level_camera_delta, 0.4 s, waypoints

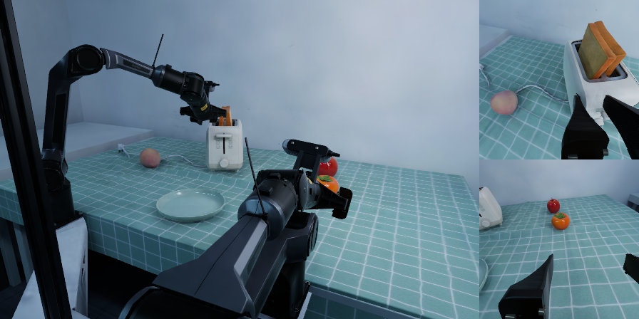R 154 254 592, 43 40 81, 86 9 -50, 100. L -108 181 1037, 7 56 83, 99 4 -10, 36. Camera 371, 0 29 96, 100 0 0

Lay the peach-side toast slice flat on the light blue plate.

L542510553518486494499
